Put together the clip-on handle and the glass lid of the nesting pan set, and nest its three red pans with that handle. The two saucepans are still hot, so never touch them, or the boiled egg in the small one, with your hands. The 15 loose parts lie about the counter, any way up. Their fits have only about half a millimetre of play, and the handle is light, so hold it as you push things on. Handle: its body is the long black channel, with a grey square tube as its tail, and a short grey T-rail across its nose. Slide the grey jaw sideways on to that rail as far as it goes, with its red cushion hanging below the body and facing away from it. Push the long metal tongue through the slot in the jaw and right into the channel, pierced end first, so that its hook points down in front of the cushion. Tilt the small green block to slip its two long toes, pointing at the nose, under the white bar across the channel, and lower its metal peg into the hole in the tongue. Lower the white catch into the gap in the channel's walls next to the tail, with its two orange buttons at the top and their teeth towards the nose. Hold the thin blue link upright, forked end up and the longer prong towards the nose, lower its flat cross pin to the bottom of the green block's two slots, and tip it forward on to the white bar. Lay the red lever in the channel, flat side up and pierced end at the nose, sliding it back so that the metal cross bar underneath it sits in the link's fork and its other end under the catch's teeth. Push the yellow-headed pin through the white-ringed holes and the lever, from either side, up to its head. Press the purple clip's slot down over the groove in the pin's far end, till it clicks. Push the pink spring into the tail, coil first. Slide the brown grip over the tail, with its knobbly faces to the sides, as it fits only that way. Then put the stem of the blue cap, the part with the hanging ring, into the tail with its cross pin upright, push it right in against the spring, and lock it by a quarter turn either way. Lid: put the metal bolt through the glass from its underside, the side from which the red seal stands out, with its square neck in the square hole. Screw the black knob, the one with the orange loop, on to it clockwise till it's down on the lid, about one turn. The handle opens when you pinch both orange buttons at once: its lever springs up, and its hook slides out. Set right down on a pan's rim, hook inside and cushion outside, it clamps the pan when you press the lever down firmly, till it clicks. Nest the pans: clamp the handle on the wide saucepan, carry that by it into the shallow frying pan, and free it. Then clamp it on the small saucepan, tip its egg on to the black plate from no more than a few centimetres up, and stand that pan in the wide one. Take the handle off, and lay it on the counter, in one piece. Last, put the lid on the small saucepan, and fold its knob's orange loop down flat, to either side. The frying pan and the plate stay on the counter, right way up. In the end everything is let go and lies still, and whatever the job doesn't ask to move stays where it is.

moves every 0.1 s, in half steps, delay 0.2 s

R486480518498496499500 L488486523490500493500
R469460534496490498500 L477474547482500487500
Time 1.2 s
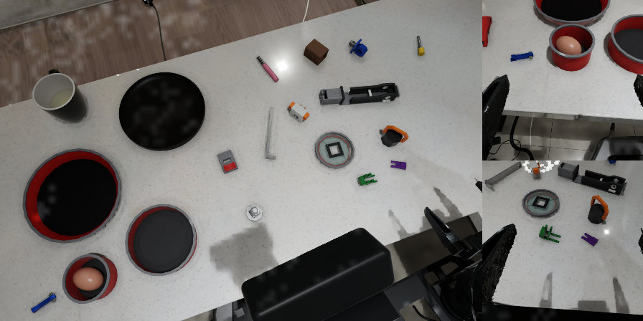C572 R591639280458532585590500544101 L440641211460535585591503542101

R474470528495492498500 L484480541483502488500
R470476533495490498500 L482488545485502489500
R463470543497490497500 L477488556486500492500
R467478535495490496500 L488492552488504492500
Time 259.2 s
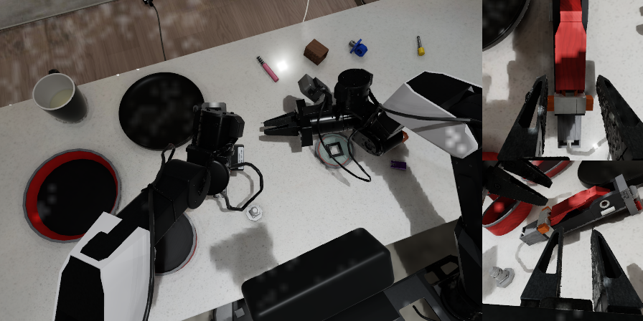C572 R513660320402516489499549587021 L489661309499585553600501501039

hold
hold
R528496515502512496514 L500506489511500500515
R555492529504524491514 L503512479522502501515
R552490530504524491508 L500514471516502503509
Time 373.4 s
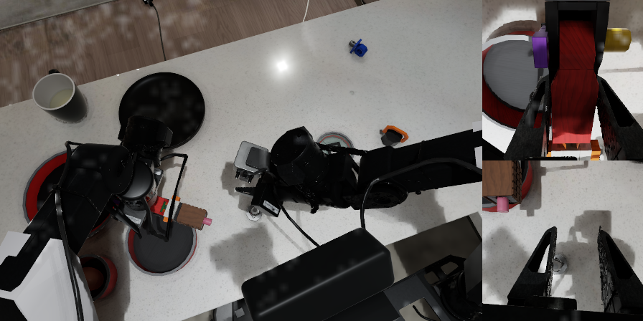C572 R504645291435572524537503593032 L454657280480598505529501596034

R553494559498508499500
R554494561500508500500
R555498562500508500500
R554498560500510500500
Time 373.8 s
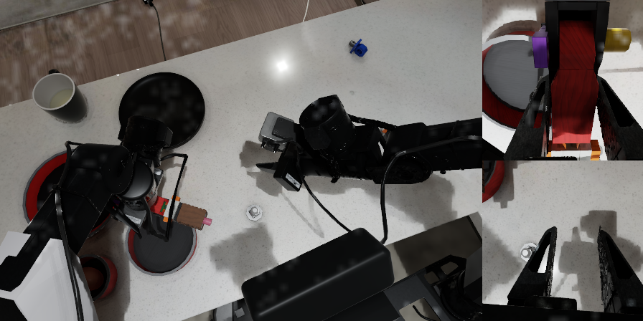C572 R513643301436572525541504591032 L454657280480598505529501596034

R554500560500510500500
R554502560500508500500
R554504560500510500500
R554506561500510500500
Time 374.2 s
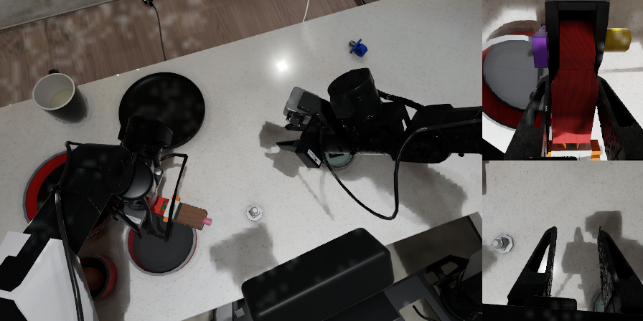C572 R523643312437572528545505589032 L454657280480598505529501596034

R554506561502510501500
R554506561502510501500
R554506561502508501500
R555506564502508501500
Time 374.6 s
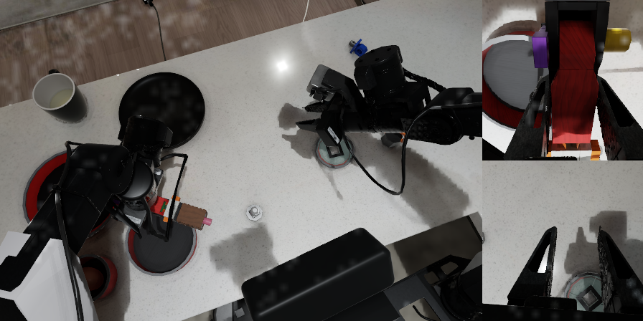C572 R532644322438572531550505587032 L454657280480598505529501596034

R553508563502510501500
R553510563502510501500
R554512561502510501500
R554512561504510502500
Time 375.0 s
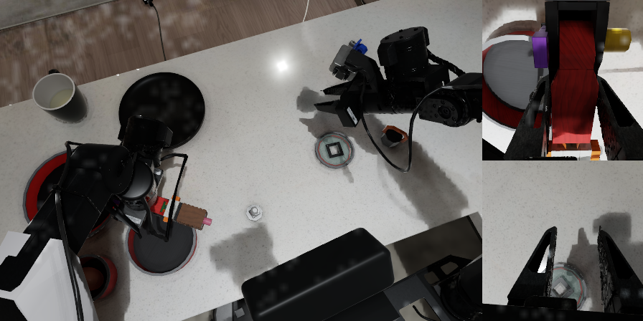C572 R542646332439571534553505584032 L454657280480598505529501596034

R554512561504508502500
R555514564504508502500
R554516561504508502500
R554518561504508500500
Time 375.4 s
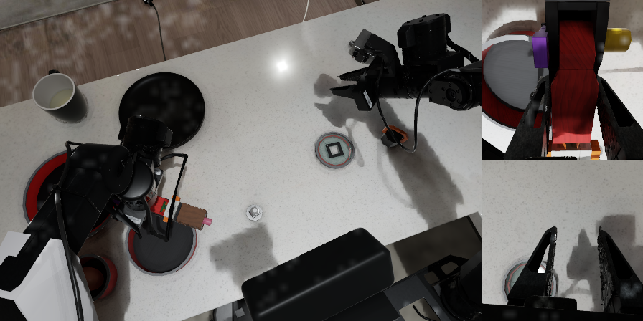C572 R552648342440570538558505582032 L454657280480598505529501596034

R554520561504508500500
R553520559504508502500
R553524559504508502500
R554526560504508502500
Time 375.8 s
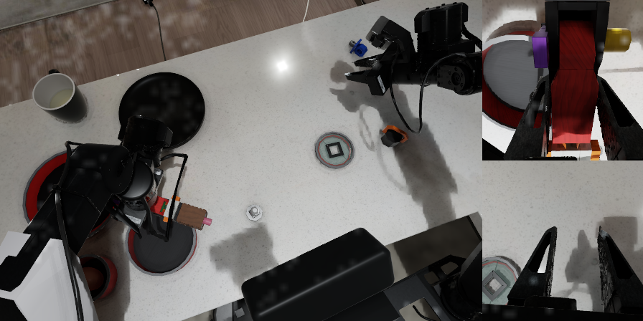C572 R561651352441569542561504579032 L454657280480598505529501596034

R553526557504508502500
R553530557506508501500
R553532557506508501500
R551532553504506502500
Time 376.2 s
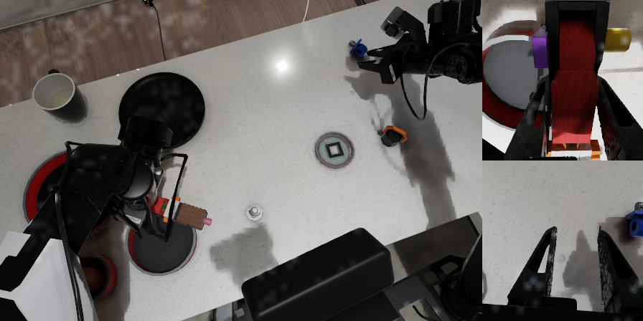C572 R571656363443567548566502575032 L454657280480598505529501596034

R550532551504506502500
R543528546506506501500
R537526539504506500500
R530522531
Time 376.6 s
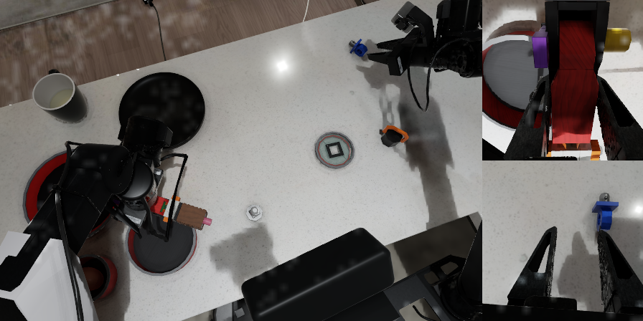C572 R578661371444565551568501573032 L454657280480598505529501596034

R525516527504502502500
R517508516
R505508513
R496506514
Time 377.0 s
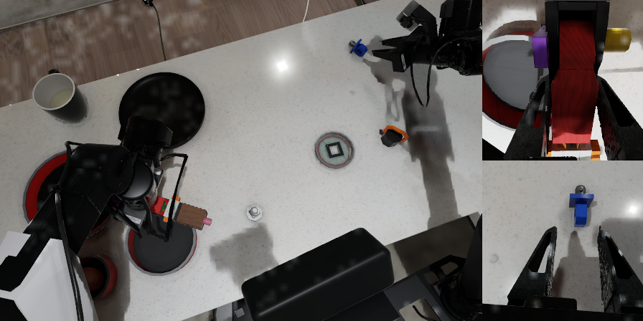C572 R582665375445565553569500572032 L454657280480598505529501596034

R492508514
R491510511
R489510510
R491510511
